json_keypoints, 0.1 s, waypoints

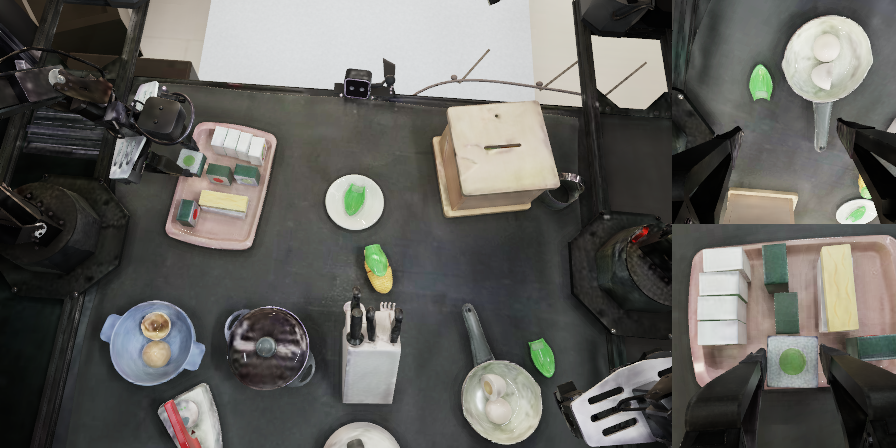R -124 -260 72, 3 57 -82, 99 -12 -4, 37. L 177 292 176, 1 2 -100, 38 -92 -1, 70. Camera 168 -21 748, -29 0 -96, -6 100 2
{"right": {"points": [-127.2, -328.8, 170.6, -152.0, -257.1, 73.3, -95.3, -263.7, 70.8]}, "left": {"points": [176.3, 289.7, 296.4, 194.5, 250.0, 175.9, 160.0, 333.2, 177.0]}}

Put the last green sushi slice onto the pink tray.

{"right": {"points": [-120.7, -334.7, 125.3, -128.8, -267.3, 25.0, -95.6, -270.8, 25.5]}, "left": {"points": [176.6, 290.5, 296.7, 194.0, 249.7, 176.4, 160.1, 333.3, 177.0]}}
